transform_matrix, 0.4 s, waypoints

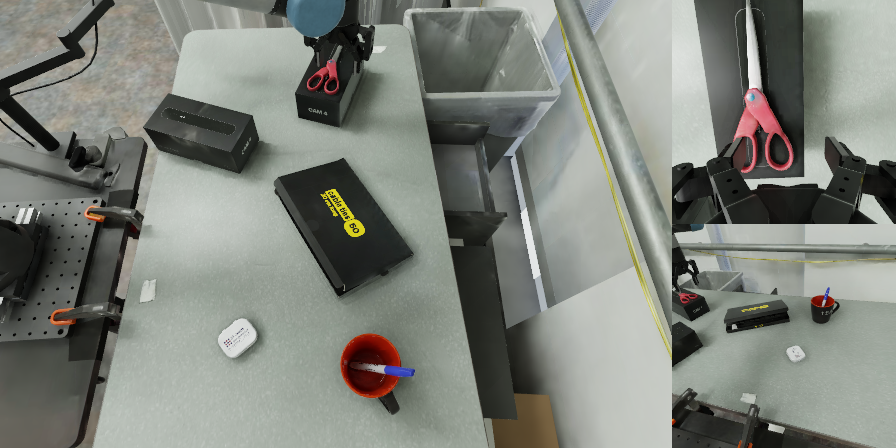R 644 362 123, 0 0 -100, 91 -40 0, 70. Camera 597 -280 659, 3 45 -89, 100 -7 -1
matrix: 0.404 0.915 -0.003 0.644 0.915 -0.404 -0.001 0.362 -0.002 -0.002 -1.000 0.123; gripper: 0.070

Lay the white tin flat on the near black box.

matrix: 0.537 0.844 -0.004 0.646 0.844 -0.537 -0.001 0.154 -0.003 -0.003 -1.000 0.119
